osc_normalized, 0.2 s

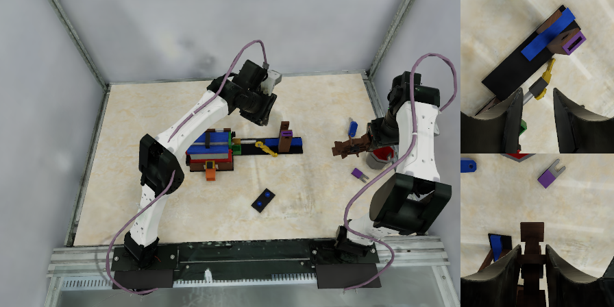R 269 -396 207, 14 -23 -96, -99 -2 -13, 28. L 384 -77 196, 37 -51 -78, -67 -73 15, 32. Camera -194 7 963, 51 2 -86, -2 -100 -4

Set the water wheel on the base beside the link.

[0.226, 0.239, 0.021, 0.307, 0.016, 0.042, 1.00, 0.066, 0.011, -0.013, -0.203, 0.268, 0.082, 0.30]
